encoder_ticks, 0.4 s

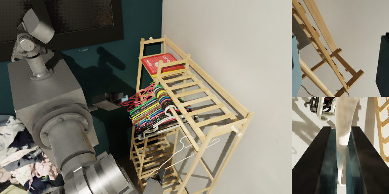R joints 100 -64 6 41 -125 -83 -107, 316 -284 88, 84 50 21, -27 6 96, 4. L joints -54 -102 135 -105 28 -30 -57, 315 81 315, 73 -54 42, -58 -17 80, 41. Camera 20 -580 955, 41 62 -67, 83 -55 0
3182,1316,2113,2510,627,1104,831,4,1434,888,3587,858,2371,1711,1402,41

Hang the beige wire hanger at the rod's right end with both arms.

3202,1313,2111,2490,628,1111,857,0,1434,888,3587,858,2371,1711,1402,42
